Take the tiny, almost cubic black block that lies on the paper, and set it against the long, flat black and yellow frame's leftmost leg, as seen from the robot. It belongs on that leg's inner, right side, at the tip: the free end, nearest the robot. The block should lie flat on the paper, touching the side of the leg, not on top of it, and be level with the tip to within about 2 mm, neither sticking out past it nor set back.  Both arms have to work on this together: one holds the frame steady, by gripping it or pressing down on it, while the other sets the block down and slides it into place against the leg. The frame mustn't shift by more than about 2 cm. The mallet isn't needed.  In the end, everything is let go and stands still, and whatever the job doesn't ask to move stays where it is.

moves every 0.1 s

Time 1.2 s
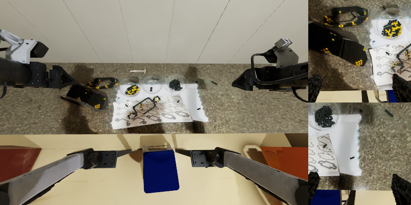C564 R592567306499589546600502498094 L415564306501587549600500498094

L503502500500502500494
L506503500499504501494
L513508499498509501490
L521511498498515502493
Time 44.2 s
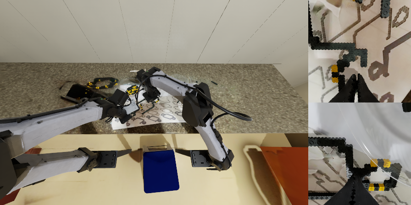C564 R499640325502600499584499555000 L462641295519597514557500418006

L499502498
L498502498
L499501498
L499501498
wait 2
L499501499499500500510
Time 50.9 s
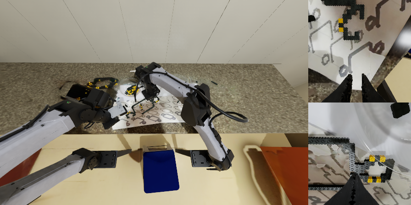C564 R498633326501600500584500555000 L449627285520597513557500418015

R503458497
R506469494
R508479493498500498500
R508485492497500498500
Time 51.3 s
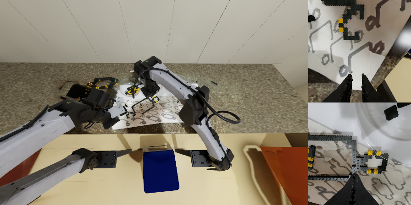C564 R498628326501600499584500555000 L449627285520597513557500418015

R506486495
R504485497
R503484498
R502484500
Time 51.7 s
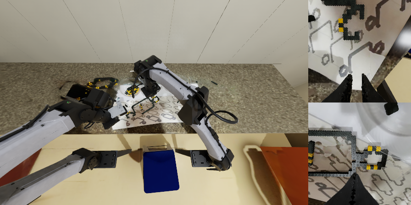C564 R499627325502600498584499555000 L449627285520597513557500418015

R502489499
R501492500
R500495500
R500495501
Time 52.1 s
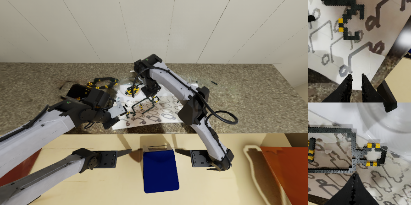C564 R499625325503600497583499555000 L449627285520597513557500418015

R499495501
R499496502
R499496501
R499496501
R499496501
R499496501
R499497501
R499497501
R499497501
R499497501
R499497501
R499497501
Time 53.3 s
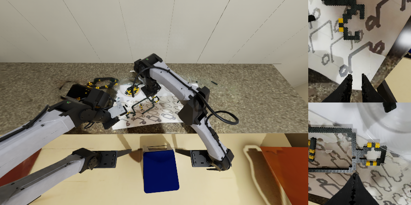C564 R499625325502600498583499555000 L449627285519597513557500418015

R499498501
hold
hold
hold
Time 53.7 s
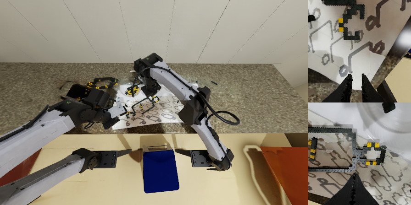C564 R499624325502600498584499555000 L449627285519597513557500418015

hold
hold
hold
hold
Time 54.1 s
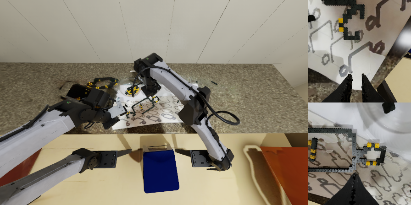C564 R499624325502600498584499555000 L449627285519597513557500418015

hold
hold
hold
hold
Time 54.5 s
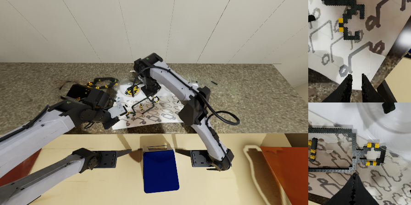C564 R499624325502600498584499555000 L449627285519597513557500418015

hold
hold
hold
hold
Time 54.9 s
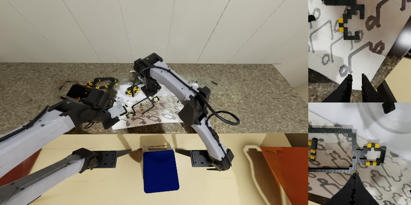C564 R499624325502600498584499555000 L449627285519597513557500418015

done
